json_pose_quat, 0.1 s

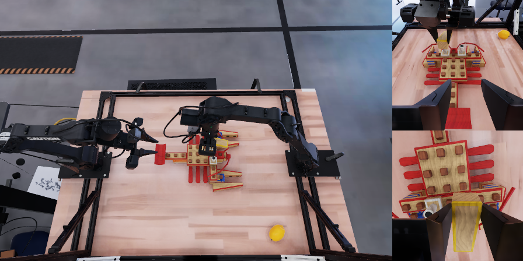R 53 -37 170, 0 2 -100, 99 -14 0, 31. L -2 163 238, -2 -86 -50, -100 1 1, 36. Camera -301 15 1024, 42 0 -91, -1 -100 0
{"right": {"position": [0.053, -0.037, 0.170], "rotation": [0.007, -0.756, -0.655, -0.008], "gripper": 0.031}, "left": {"position": [-0.002, 0.163, 0.238], "rotation": [0.358, 0.612, -0.614, 0.346], "gripper": 0.036}}

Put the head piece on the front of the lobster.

{"right": {"position": [0.040, -0.029, 0.168], "rotation": [0.004, -0.738, -0.675, -0.009], "gripper": 0.000}, "left": {"gripper": 0.037}}
